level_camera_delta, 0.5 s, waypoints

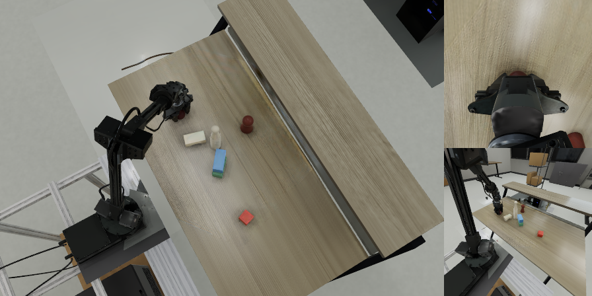R -117 1081 435, -1 100 -1, 76 1 64, 32. Camera 1105, 1 96 29, 100 -1 0

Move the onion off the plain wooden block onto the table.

R499507503501500500519
